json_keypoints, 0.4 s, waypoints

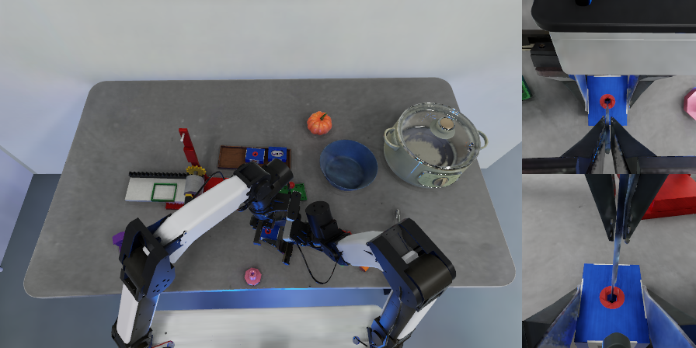R 280 -26 27, 23 83 -50, 96 -27 0, 46. L 282 -23 103, -4 -15 -99, -97 25 1, 3. Camera -2 3 914, 47 -1 -88, -3 -100 0
{"right": {"points": [252.3, -126.1, 86.8, 248.2, -17.2, 26.7, 311.6, -34.7, 26.7]}, "left": {"points": [286.9, -4.8, 221.9, 270.3, -19.7, 103.4, 292.8, -25.6, 103.3]}}

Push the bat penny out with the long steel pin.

{"right": {"points": [252.3, -125.9, 87.3, 270.2, -23.2, 27.0, 289.9, -28.6, 27.0]}, "left": {"points": [286.3, -5.6, 210.8, 271.1, -21.3, 92.4, 290.4, -26.6, 92.3]}}
